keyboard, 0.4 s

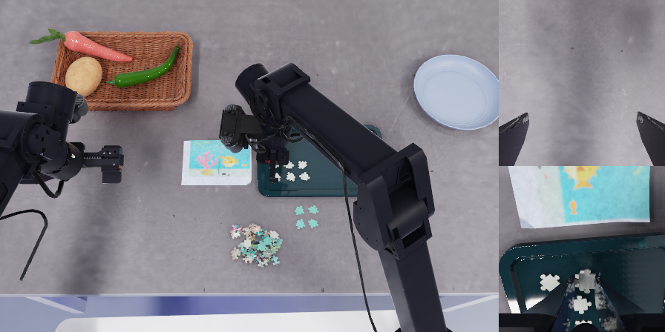R 58 813 392, 0 100 0, 7 0 100, 16. L -275 709 308, 0 97 24, 100 0 2, 87. Camera 848, 1 91 41, 100 -1 0

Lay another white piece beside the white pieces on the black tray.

R> d3 f6 w14 q1 x1
